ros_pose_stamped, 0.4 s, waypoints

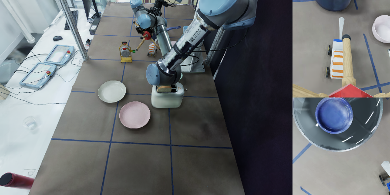R 350 -327 233, 30 25 -92, -70 72 -3, 40. L 394 3 283, -24 -30 -92, -96 21 18, 65. Camera 371 1121 1008, 1 -57 -82, -100 -4 1
right_pose: {position: {x: 0.3498, y: -0.3269, z: 0.2329}, orientation: {x: -0.371, y: 0.907, z: 0.059, w: 0.189}}
right_gripper: {position: 0.0397}
left_pose: {position: {x: 0.3942, y: 0.0031, z: 0.2830}, orientation: {x: 0.626, y: -0.754, z: 0.041, w: 0.194}}
left_gripper: {position: 0.0647}

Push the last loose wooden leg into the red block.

right_pose: {position: {x: 0.3093, y: -0.3697, z: 0.2188}, orientation: {x: -0.623, y: 0.782, z: 0.000, w: 0.014}}
right_gripper: {position: 0.0399}
left_pose: {position: {x: 0.3940, y: 0.1438, z: 0.2111}, orientation: {x: 0.606, y: -0.782, z: 0.065, w: 0.129}}
left_gripper: {position: 0.0242}
